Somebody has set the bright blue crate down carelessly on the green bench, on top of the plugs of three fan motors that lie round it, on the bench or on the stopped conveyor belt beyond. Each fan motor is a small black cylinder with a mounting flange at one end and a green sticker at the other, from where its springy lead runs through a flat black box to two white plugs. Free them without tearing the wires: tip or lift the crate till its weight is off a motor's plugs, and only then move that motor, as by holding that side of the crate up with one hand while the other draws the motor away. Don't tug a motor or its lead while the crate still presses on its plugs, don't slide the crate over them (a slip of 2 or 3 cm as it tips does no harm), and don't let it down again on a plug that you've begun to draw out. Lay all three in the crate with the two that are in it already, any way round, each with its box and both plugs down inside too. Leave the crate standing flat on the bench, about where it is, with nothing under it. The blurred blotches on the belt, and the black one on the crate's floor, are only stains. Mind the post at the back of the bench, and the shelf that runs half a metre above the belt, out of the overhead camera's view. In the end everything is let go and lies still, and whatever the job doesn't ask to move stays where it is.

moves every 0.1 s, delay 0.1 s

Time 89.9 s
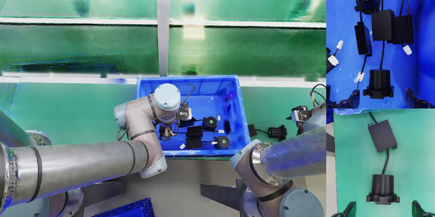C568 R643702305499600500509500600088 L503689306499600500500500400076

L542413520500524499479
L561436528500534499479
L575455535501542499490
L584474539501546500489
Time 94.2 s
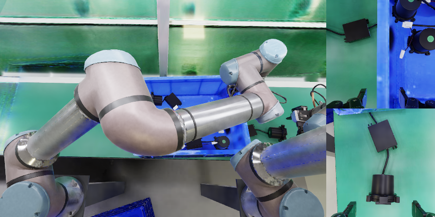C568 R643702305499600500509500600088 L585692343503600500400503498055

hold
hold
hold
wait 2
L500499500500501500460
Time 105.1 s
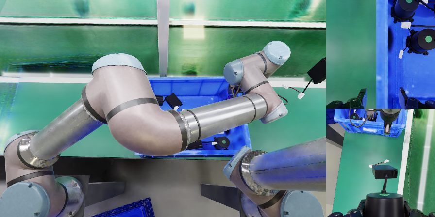C568 R656615344500600500489500599058 L587695343499600500400499499055

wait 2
R488501499 L500487500
R476501499 L500475500
R452501498 L496451499
R433500498 L493431499
R415500497 L474423495
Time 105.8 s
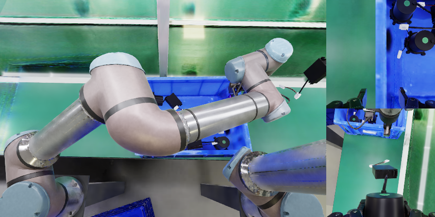C568 R651615344500600500489500599058 L586690343499600500400499499055

R403500497 L455421491
R395500497 L432438487
R391500496 L413457483
R389502495 L401474480
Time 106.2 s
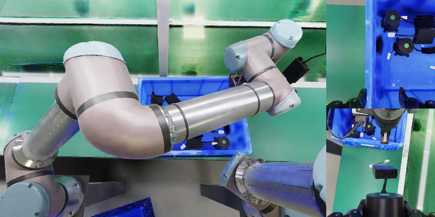C568 R629615344500600500489500599058 L577672341499600500400499499055

R389504494 L394487478
R389508492 L390494477
R389511491 L389498477
R390515490 L388499477
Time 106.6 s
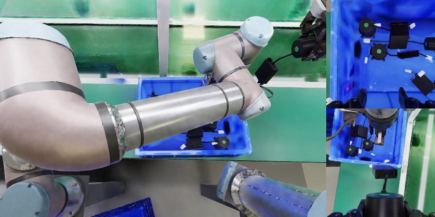C568 R599616343500600500489500599058 L550666335499600500400499499055

R390518489 L388500477
R391522488 L388500477
R392525486 L388501477
R392527486 L388501477
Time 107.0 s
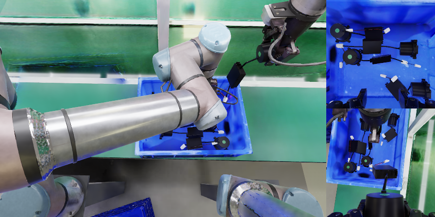C568 R576620342500600500489500599058 L526666331499600500400499499055

R393530485 L388501477
R393530485 L389499477
R393531485 L389498477
R393532484 L389494477500500499534
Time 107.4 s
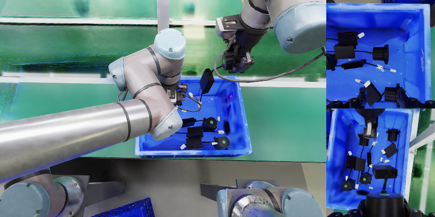C568 R547627338500600500489500599058 L496666325499600500400499499055

R393532484 L390491477500500499534
R400542485 L390486477500500499534
R406551487 L391483476500500500534
R432569490 L395479477500500500524
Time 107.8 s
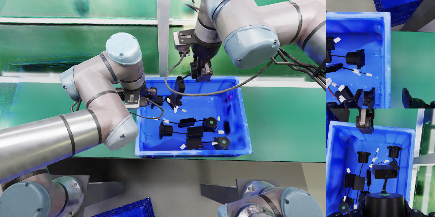C568 R525635336500600500489500599058 L473663321500600500400500499071

R456585493 L400477478500500500510
R488595496 L416478481
R512600500 L431481485
R535597503 L453487489
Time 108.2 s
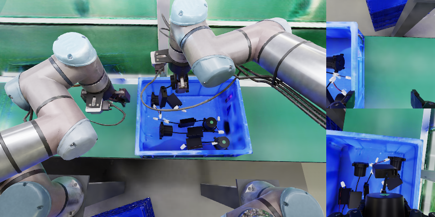C568 R513656334500600500489500599058 L447657315500600500400500499088

R551593505 L471492493
R560590506 L484496496
R563588506 L492498498
R560587505 L496499499
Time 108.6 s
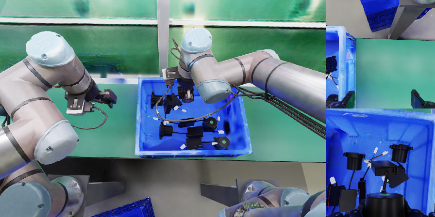C568 R525678336500600500489500599058 L441655314500600500400500499088

R556586504 L498500500
R548584503
R542583503
R531577502
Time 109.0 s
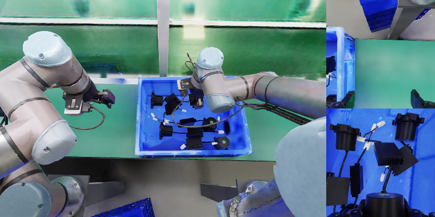C568 R537699337500600500489500599058 L440655314500600500400500499088

R522572501
R514560499
R508550499
R504534498
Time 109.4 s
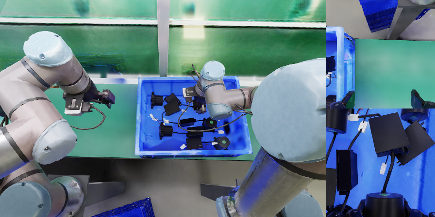C568 R542713338500600500489500599058 L440655314500600500400500499088

R502522499
R501512499
R501506499
R501503499
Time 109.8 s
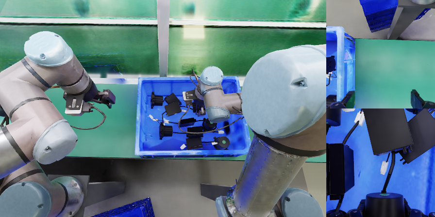C568 R543720338500600500489500599058 L440655314500600500400500499088

R501502499
hold
hold
hold
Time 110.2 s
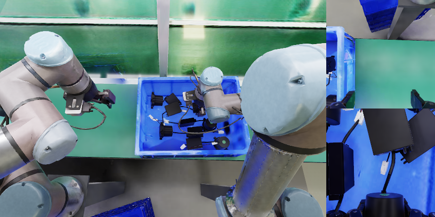C568 R543720337500600500489500599058 L440655314500600500400500499088

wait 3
R500500500500499500518
R500500500500499500518
R500500500500499500518
R500500500500500500518
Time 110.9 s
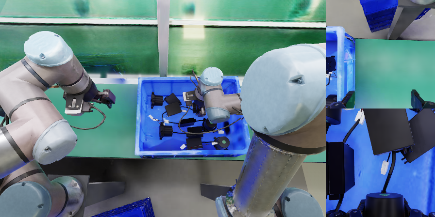C568 R543721337500600500488500599059 L440655314500600500400500499088

R500500500500500500515
hold
hold
hold
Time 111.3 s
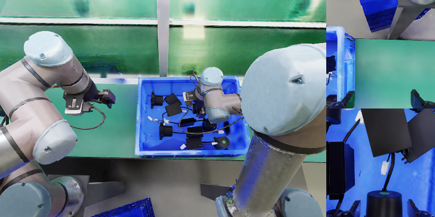C568 R543721337500600500488500599076 L440655314500600500400500499088

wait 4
R500488500
R500476500
R500452500
R500433500
R500415500
R500402501
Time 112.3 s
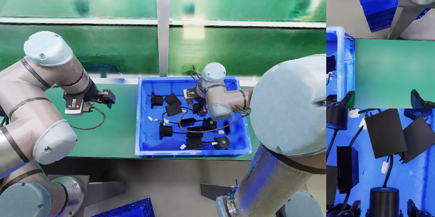C568 R543711337500600499488501599076 L440655314500600500400500499088

R503395500
R507392498
R523397492501500500512
R538403487501500500512
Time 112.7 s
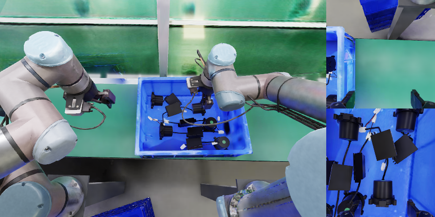C568 R544684337500600499488501599076 L440655314500600500400500499088

R558421480500500500512
R574437474500500500512
R587454470
R595467466
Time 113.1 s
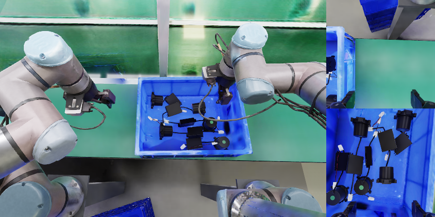C568 R559666333500600500489500599087 L440655314500600500400500499088

R599474465
R600478464
R597481465
R593482466
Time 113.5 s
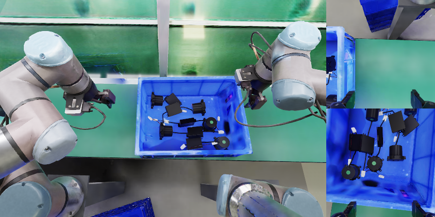C568 R582659324500600500489500599088 L440655314500600500400500499088

R579486471
R565488475
R544492483
R527495489
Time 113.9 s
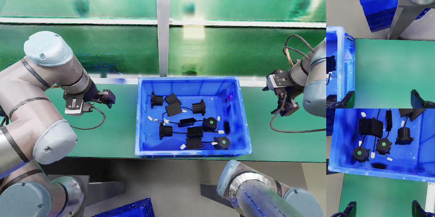C568 R599656318500600500489500599088 L440655314500600500400500499088

R515497494
R507499497
R503499498
hold
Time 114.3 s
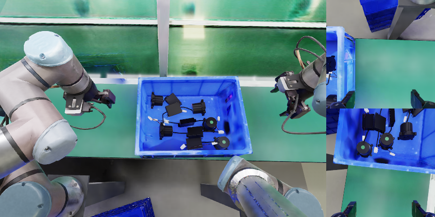C568 R604655316500600500489500599088 L440655314500600500400500499088

hold
hold
hold
hold
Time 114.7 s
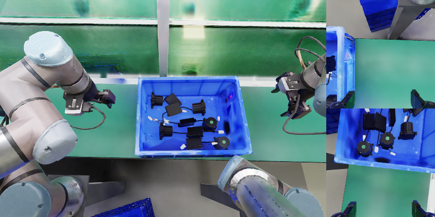C568 R605655316500600500488500599088 L440655314500600500400500499088

hold
hold
hold
hold
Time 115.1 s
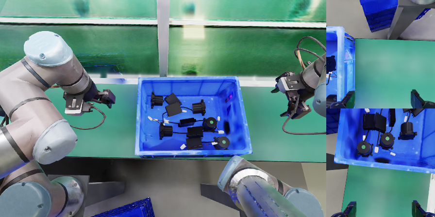C568 R604655316500600500488500599088 L440655314500600500400500499088

hold
hold
hold
hold
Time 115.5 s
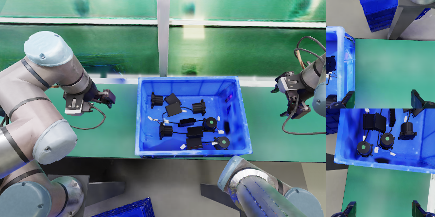C568 R604655316500600500488500599088 L440655314500600500400500499088

hold
hold
